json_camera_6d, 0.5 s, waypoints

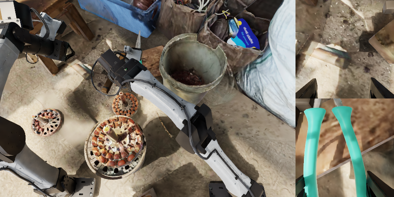R -55 -115 714, 12 -29 95, 98 15 -8, 64. L -319 -184 644, 20 -14 97, 94 29 -16, 59. Camera 723, -2 -42 -91
{"right": {"position": [-0.055, -0.115, 0.714], "rotation": [0.123, -0.944, -0.307, 0.985, 0.155, -0.080], "gripper": 0.064}, "left": {"position": [-0.319, -0.184, 0.644], "rotation": [0.264, -0.946, -0.190, 0.943, 0.294, -0.157], "gripper": 0.059}}

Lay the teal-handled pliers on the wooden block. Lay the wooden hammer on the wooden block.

{"right": {"position": [-0.051, -0.107, 0.749], "rotation": [0.111, -0.945, -0.309, 0.983, 0.150, -0.106], "gripper": 0.024}, "left": {"position": [-0.319, -0.183, 0.648], "rotation": [0.259, -0.948, -0.184, 0.943, 0.290, -0.166], "gripper": 0.060}}
